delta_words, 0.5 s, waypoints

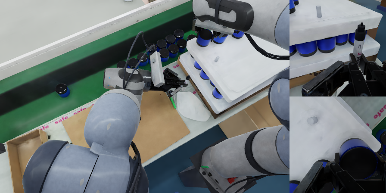R 260 715 588, 0 100 0, -95 0 31, 60. L 170 791 401, 93 34 11, 12 -1 -99, 13. Camera 970, 0 92 40, 100 0 0

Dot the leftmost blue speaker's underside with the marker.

R right 8 down 20 near 1 ccw 2 close 40 L right 1 down 1 tipaway 0 close 13
